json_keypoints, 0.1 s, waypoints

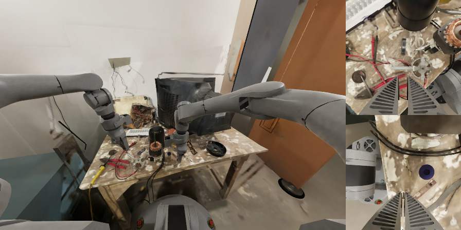R 331 -19 14, -1 2 -100, 100 8 -1, 5. L 332 310 127, 12 -7 -99, -53 -85 0, 19. Base. Camera -120 26 589, 89 -1 -45, 0 -100 1
{"right": {"points": [332.0, -21.6, 134.1, 318.5, -19.9, 14.2, 343.6, -17.9, 14.0]}, "left": {"points": [318.2, 319.2, 246.2, 321.6, 293.6, 127.4, 342.4, 327.0, 127.3]}, "base": [0.0, 0.0, 0.000]}

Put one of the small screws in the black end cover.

{"right": {"points": [332.5, -21.7, 133.9, 321.9, -19.8, 13.9, 341.9, -18.2, 13.9]}, "left": {"points": [319.0, 319.2, 246.1, 321.9, 293.8, 127.2, 342.7, 327.1, 127.1]}, "base": [0.0, -0.1, 0.000]}
